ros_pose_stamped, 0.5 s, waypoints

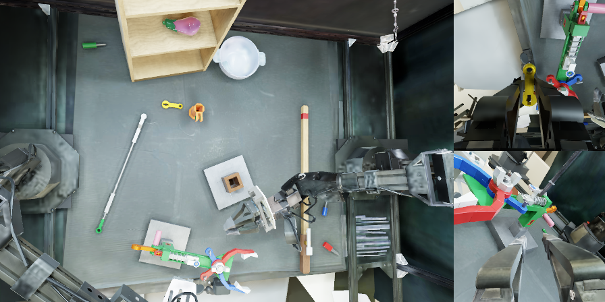R -145 8 134, -49 86 -10, 64 44 63, 18. L -272 140 228, -13 -23 -96, 97 -23 -8, 11. Camera -4 200 850, 6 -26 -96, -1 -97 26
right_pose: {position: {x: -0.1448, y: 0.0079, z: 0.1337}, orientation: {x: -0.134, y: -0.731, z: -0.511, w: 0.432}}
right_gripper: {position: 0.0177}
left_pose: {position: {x: -0.2721, y: 0.1400, z: 0.2284}, orientation: {x: 0.773, y: 0.620, z: -0.124, w: 0.049}}
left_gripper: {position: 0.0106}

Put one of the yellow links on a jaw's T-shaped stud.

right_pose: {position: {x: -0.1447, y: 0.0079, z: 0.1336}, orientation: {x: -0.134, y: -0.731, z: -0.512, w: 0.431}}
right_gripper: {position: 0.0175}
left_pose: {position: {x: -0.2139, y: 0.0814, z: 0.2268}, orientation: {x: 0.956, y: 0.286, z: -0.038, w: 0.053}}
left_gripper: {position: 0.0000}
